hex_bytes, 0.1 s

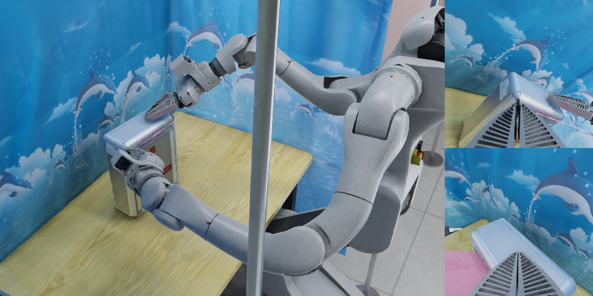R -219 904 1370, -81 55 -18, -22 -1 98, 0. L -245 910 1190, -35 29 89, 60 -66 45, 4. Camera 1206, 0 60 80, 100 0 0

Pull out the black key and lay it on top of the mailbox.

800800800800800800FFF89E8518048237A2929FFF
